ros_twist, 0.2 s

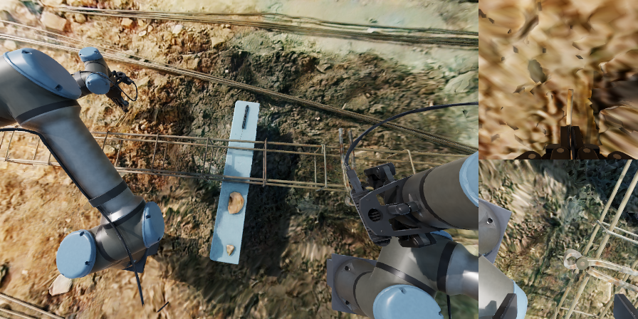R 215 -308 234, 5 -13 -99, 92 39 -1, 87. L 615 702 -173, -21 7 -97, -40 -92 2, 5. Camera 142 -47 689, 30 11 -95, 14 -99 -7

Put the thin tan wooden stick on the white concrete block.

right_twist: {linear: {x: 0.000, y: 0.000, z: 0.000}, angular: {x: 0.00, y: 0.00, z: 0.00}}
right_gripper: {position: 0.088}
left_twist: {linear: {x: 0.007, y: -0.014, z: 0.062}, angular: {x: 0.00, y: 0.00, z: 0.00}}
left_gripper: {position: 0.000}
